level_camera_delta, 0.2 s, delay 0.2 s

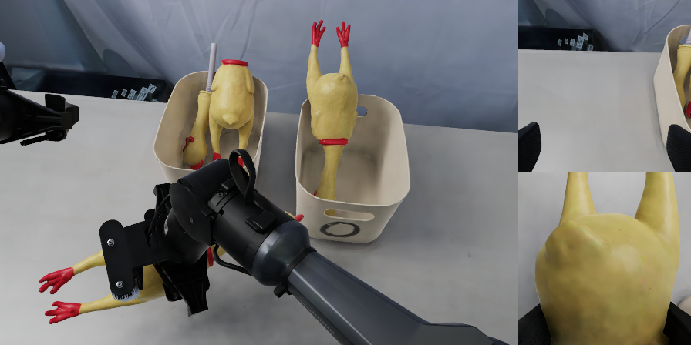R -125 511 242, -36 92 14, -34 -27 90, 70. L -300 380 401, 9 64 76, 99 0 -12, 88. Camera 651, 0 79 61, 100 0 0

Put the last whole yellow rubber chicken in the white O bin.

R502492503501502501459 L500500500500500500501
